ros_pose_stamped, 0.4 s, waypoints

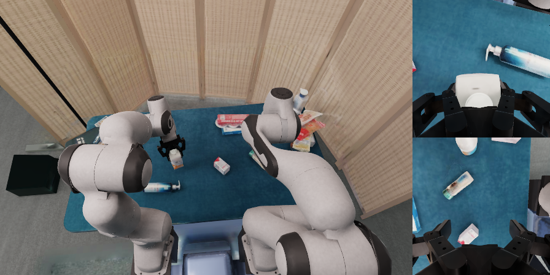R 325 -244 302, -3 -1 -100, -100 -2 3, 85. L 358 158 157, -34 -15 -93, -35 94 -2, 49. Camera -187 -6 1192, 53 1 -84, 0 -100 -1
right_pose: {position: {x: 0.3248, y: -0.2443, z: 0.3018}, orientation: {x: 0.714, y: -0.700, z: -0.009, w: 0.014}}
right_gripper: {position: 0.0850}
left_pose: {position: {x: 0.3582, y: 0.1582, z: 0.1568}, orientation: {x: 0.175, y: -0.966, z: 0.045, w: 0.186}}
left_gripper: {position: 0.0490}

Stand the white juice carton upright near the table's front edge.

left_pose: {position: {x: 0.2040, y: 0.1422, z: 0.1541}, orientation: {x: 0.090, y: -0.980, z: 0.018, w: 0.175}}
left_gripper: {position: 0.0094}
